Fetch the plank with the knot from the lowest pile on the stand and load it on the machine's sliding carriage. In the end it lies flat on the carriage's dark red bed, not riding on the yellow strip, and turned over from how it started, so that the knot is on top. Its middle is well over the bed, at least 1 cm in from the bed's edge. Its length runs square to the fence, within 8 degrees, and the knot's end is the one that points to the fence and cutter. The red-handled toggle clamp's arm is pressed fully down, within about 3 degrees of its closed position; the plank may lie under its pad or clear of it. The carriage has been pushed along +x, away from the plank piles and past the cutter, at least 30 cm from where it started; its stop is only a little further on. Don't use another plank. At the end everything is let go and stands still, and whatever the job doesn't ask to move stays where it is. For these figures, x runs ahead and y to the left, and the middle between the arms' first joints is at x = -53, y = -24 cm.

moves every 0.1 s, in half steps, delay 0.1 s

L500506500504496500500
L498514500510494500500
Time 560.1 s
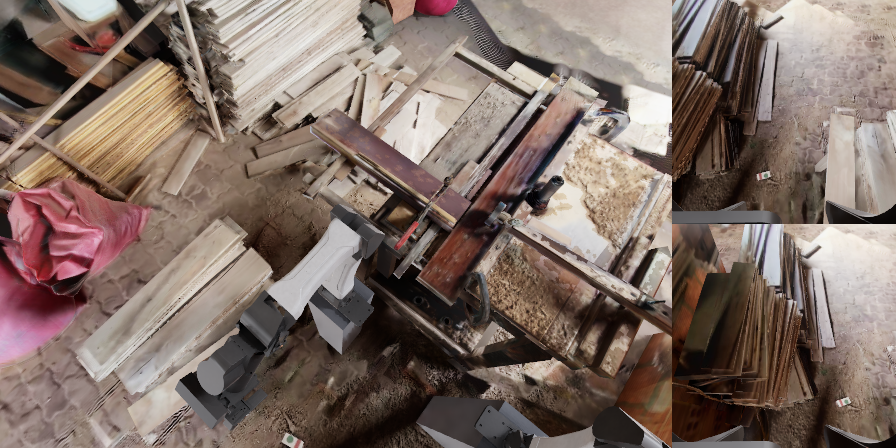C565 R547708155448564444428502569075 L442709249452567443424500565074

L496532500524486500500
L494552500536478498500
L494582502556466495500
L498606508570456491500
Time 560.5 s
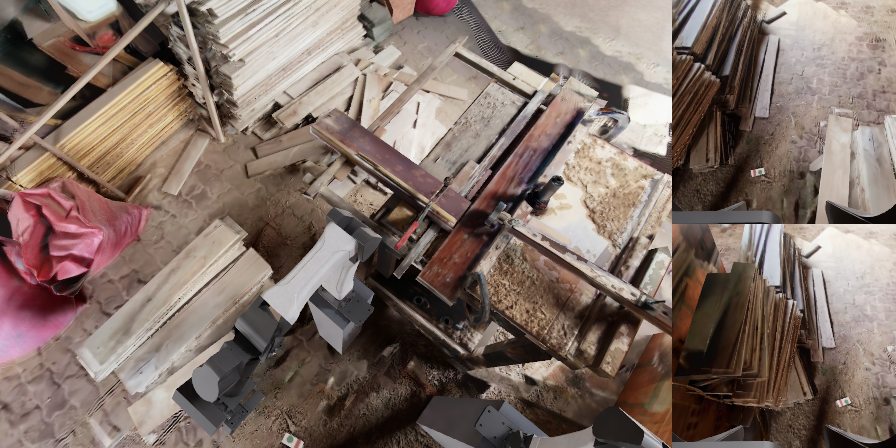C565 R547708155448564444428502569075 L440711248454570445420495560074

L500616516578446489500
L498618524582440489500
L498612528584436489500
L498608530584434489500
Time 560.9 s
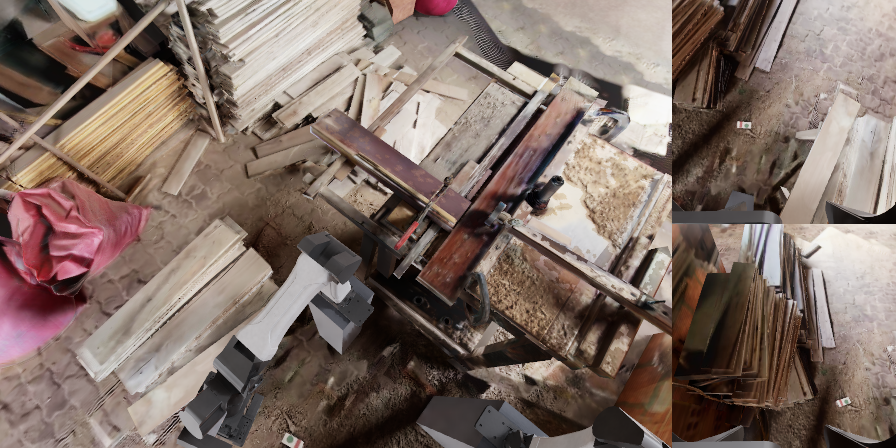C565 R547708155448564444428502569075 L438727247469588463408482535074

L498604530582432487500
L496604534582432485500
L492602536582432483495
L488600536580432481495
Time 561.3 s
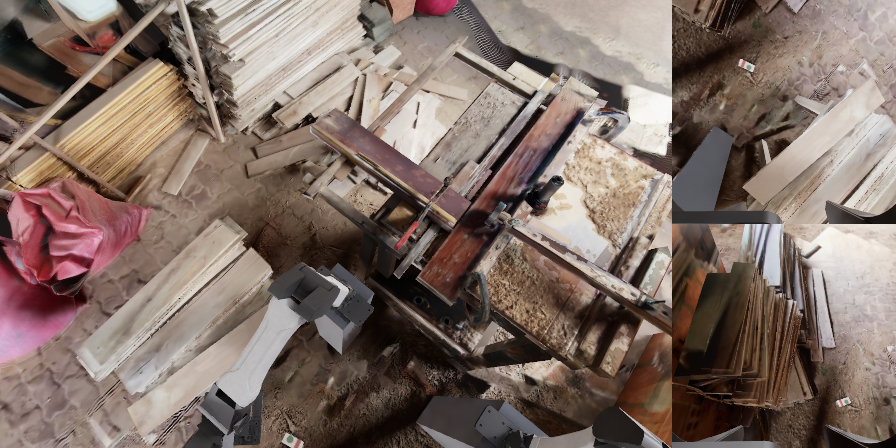C565 R547708155448564444428502569075 L437744249482598491402482497072

L488598538580430479494
L486594538580430477500
L486594536580430477492
L484594536580430477500
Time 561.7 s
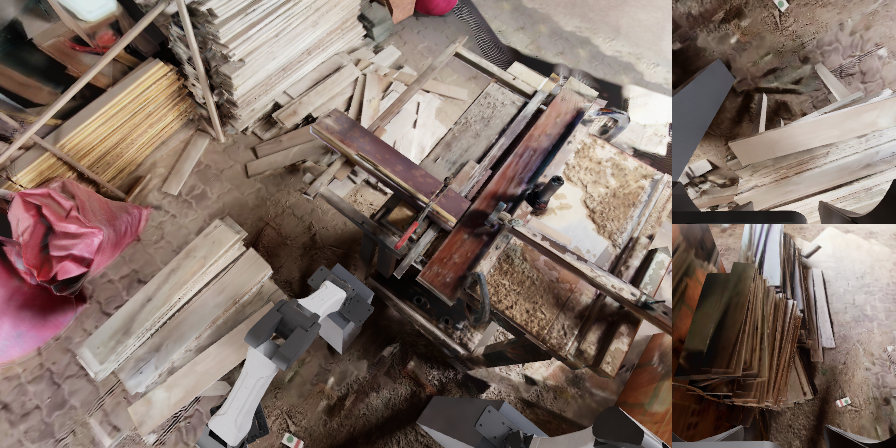C565 R547708155448564444428502569075 L434760252490597522408499462062

L482594536580430475492
L480592536580432475500
L478590534580432475492
L476588532580432475500
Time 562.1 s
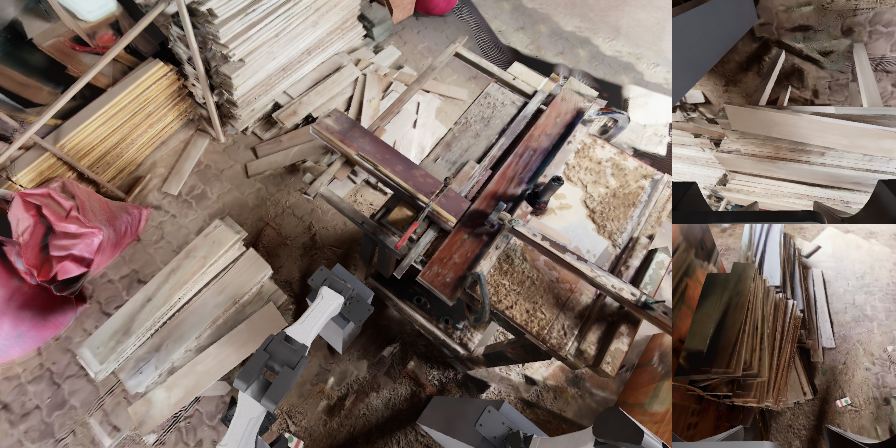C565 R547708155448564444428502569075 L432776255487585551425526439052

L478588530582430475491
L476588528582430475500
L478588526582430473500
L476586526582430473505
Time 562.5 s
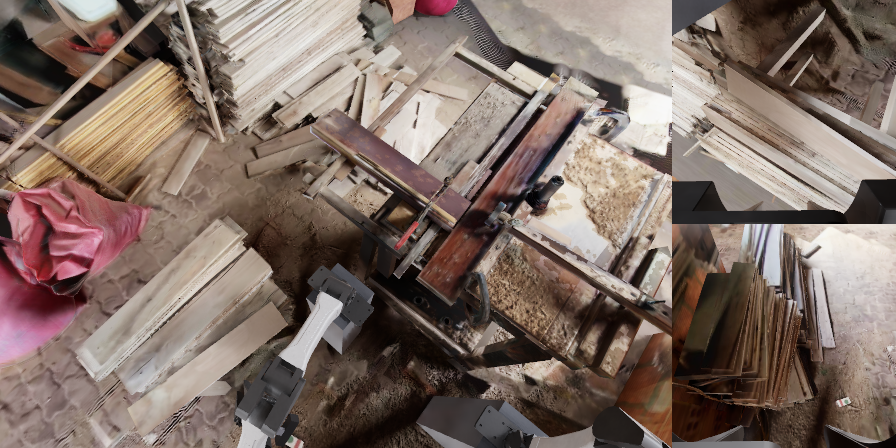C565 R547708155448564444428502569075 L428792258475564572451556433042

L476584522582432475500
L476584520582432475500
L478582518580434477500
L480580518578436477500
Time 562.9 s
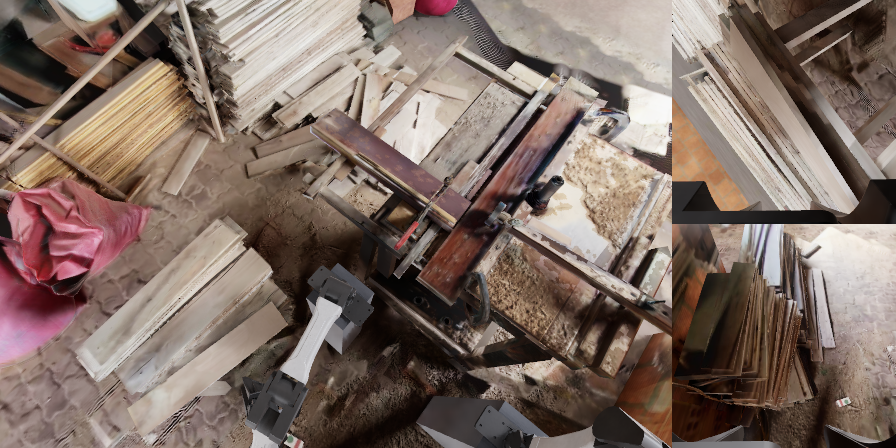C565 R547708155448564444428502569075 L425807261456541580478582447045

L478574520574440479500
L476572520572444481500
L468564536564456481500
L463558552560468483500
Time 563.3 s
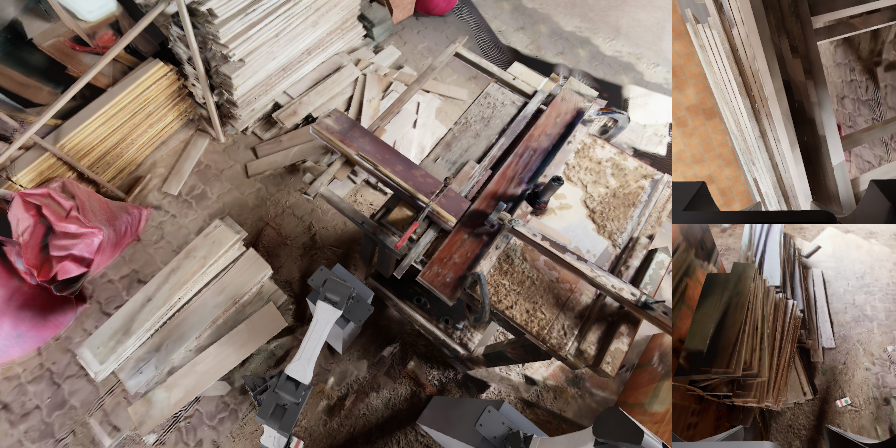C565 R547708155448564444428502569075 L421820263437520575496596471045

L457538571546486485500
L457524575534498488500
L469510568526504488500
L477508558520506490500
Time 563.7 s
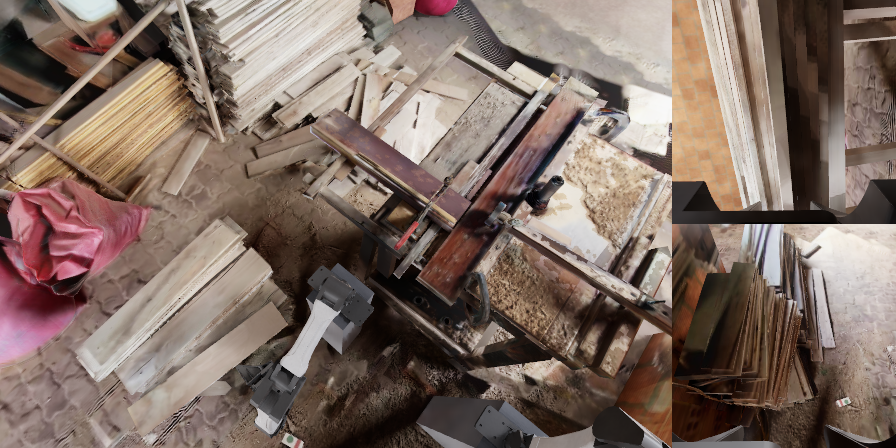C565 R547708155448564444428502569075 L414825273435511575501599487045

L487510556516508492500
L491510556514510492500
L499512552512508490500
L505512548512506490500
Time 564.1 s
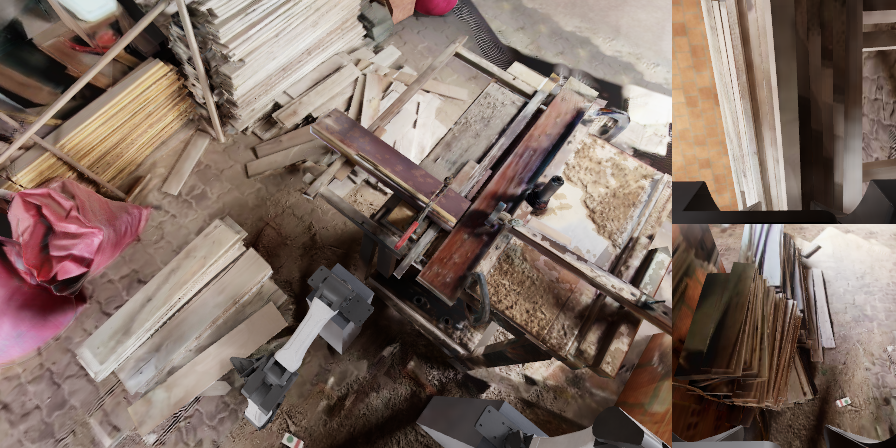C565 R547708155448564444428502569075 L409825279439509579501599489045

L508512534512504492500
L502506516506502496500
L504504510506500496500
L512508518510500492500
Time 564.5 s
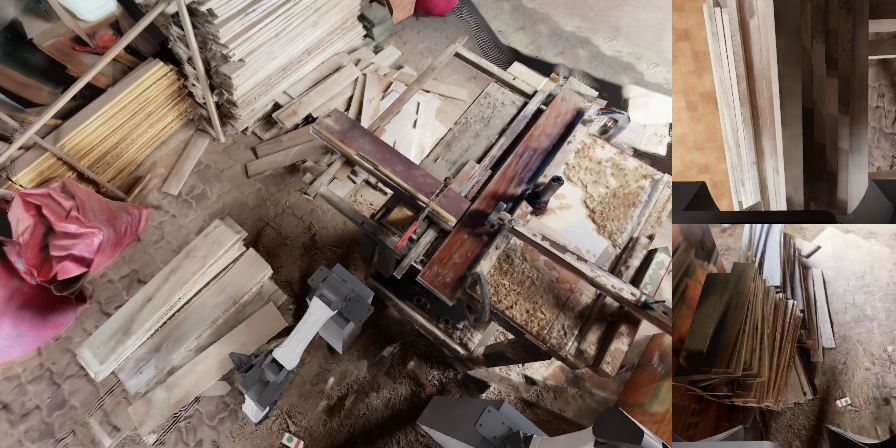C565 R547708155448564444428502569075 L409825282441509581501600490045

L514508518510500492500
L512508518508500492500
L512508516508500494500
L508508512506500496500
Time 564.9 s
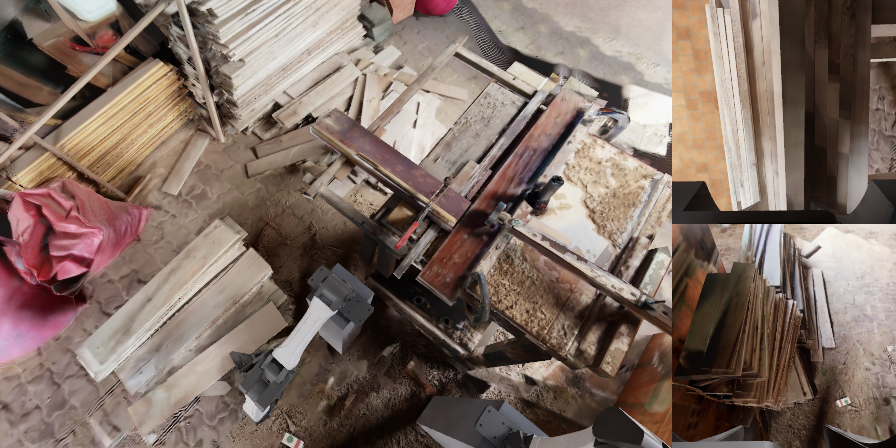C565 R547708155448564444428502569075 L410826283441508581504600493045

hold
hold
hold
hold
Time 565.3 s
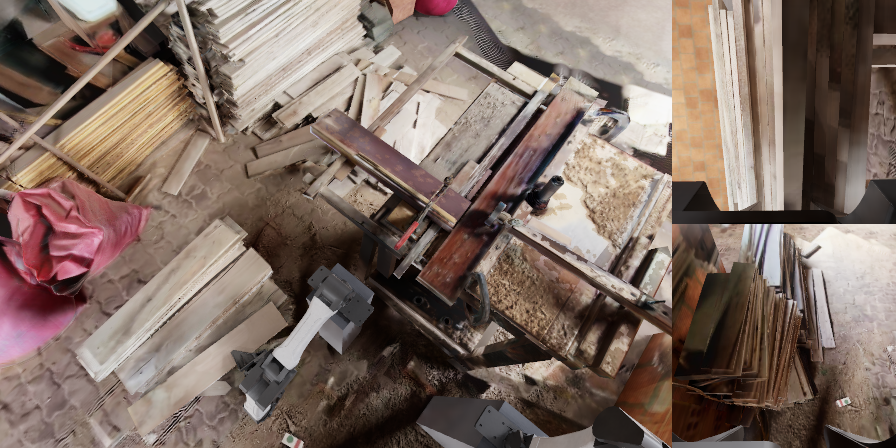C565 R547708155448564444428502569075 L410826284442508581505600494045

hold
hold
hold
hold
